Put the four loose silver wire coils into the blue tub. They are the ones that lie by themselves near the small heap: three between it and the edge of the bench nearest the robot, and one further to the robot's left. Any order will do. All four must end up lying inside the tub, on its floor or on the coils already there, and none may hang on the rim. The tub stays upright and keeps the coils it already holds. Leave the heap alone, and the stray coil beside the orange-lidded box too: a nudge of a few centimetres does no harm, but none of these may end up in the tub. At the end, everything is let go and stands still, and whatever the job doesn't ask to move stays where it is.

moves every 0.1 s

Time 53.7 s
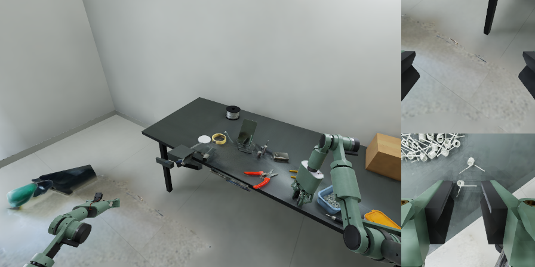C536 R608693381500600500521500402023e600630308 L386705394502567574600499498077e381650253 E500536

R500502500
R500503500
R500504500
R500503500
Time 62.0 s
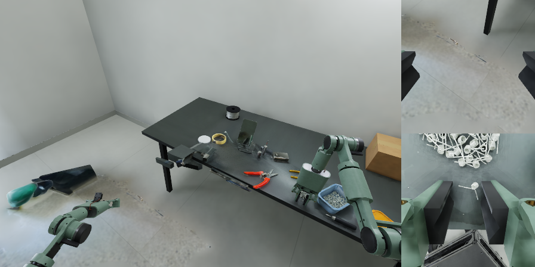C536 R612694381499600500581501442024e611631307 L386705394502567574600499498077e381650253 E500536

R500499500500500500495
R500500500500500500495
R500500500500500500495
R500499500500500500495
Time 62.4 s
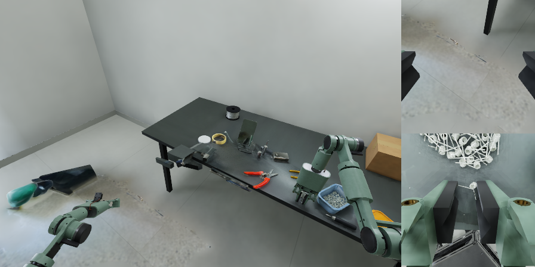C536 R612694381499600501582501442016e611631307 L386705394502567574600499498077e381650253 E500536

R501500500500500500495
R500500500500500500495
R499500500500500500495
R501492500500500500508
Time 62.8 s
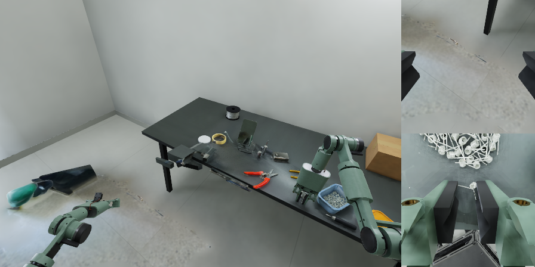C536 R612694381499600500581501442015e611630307 L386705394502567574600499498077e381650253 E500536

R502483500
R512472498
R524462499
R541467497
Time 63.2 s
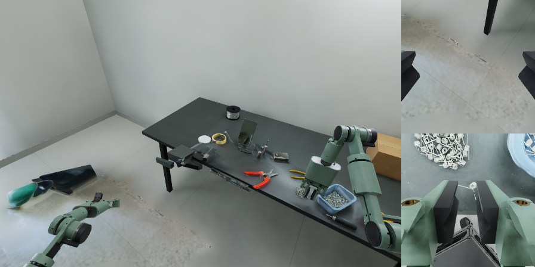C536 R617684379500600499582500442015e615628309 L386705394502567574600499498077e381650253 E500536

R553476496
R554488497
R551498496
R536505497
